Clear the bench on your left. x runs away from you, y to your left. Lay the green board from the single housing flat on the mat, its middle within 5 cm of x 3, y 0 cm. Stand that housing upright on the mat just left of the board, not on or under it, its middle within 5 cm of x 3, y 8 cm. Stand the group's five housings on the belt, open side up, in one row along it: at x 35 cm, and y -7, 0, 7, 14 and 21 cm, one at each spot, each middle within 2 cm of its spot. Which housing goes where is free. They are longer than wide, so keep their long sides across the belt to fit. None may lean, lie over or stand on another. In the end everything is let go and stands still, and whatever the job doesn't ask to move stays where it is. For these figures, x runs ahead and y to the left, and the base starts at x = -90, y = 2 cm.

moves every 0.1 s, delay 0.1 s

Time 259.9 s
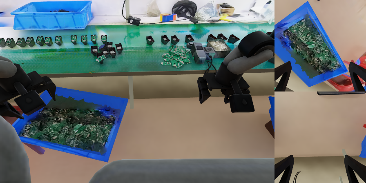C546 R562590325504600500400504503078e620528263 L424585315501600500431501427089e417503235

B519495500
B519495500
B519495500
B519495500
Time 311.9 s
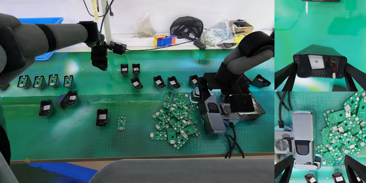C546 R562591322504600500400504503078e619529261 L457605401497594533506533406071e443530299

L523538513498505499490
L516527505499503498490
L507519502
L504508502
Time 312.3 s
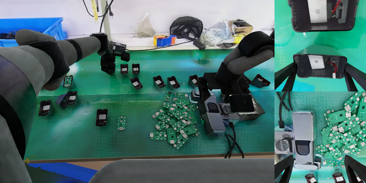C546 R562591322504600500400504503078e619529261 L462618404498596529503529404071e452539305

L504500503
L505499502501501500516
L504499502501501500516
L504499502501501499513
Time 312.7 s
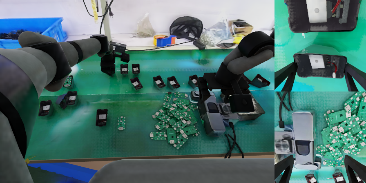C546 R562591322504600500400504503078e619529261 L462618404499595530502530405084e453539305

L502499502
hold
hold
hold
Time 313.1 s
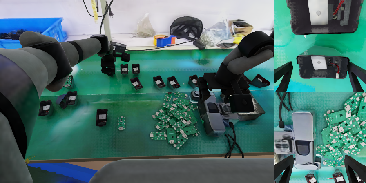C546 R562591322504600500400504503078e619529261 L463618405499595531502531405085e452539305

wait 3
L500491497
L500482494
L495471484
L482463476
